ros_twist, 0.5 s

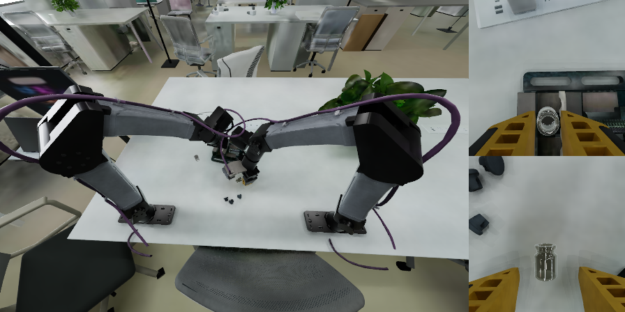R 163 -8 27, -18 29 -94, 86 52 0, 49. L 326 90 68, 55 -11 -83, -22 -97 -2, 18. Camera -79 2 554, 55 4 -83, 4 -100 -2

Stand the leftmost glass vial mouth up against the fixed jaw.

right_twist: {linear: {x: -0.003, y: 0.001, z: -0.021}, angular: {x: 0.00, y: 0.00, z: 0.00}}
right_gripper: {position: 0.050}
left_twist: {linear: {x: 0.000, y: 0.005, z: -0.020}, angular: {x: 0.00, y: 0.01, z: -0.01}}
left_gripper: {position: 0.014}
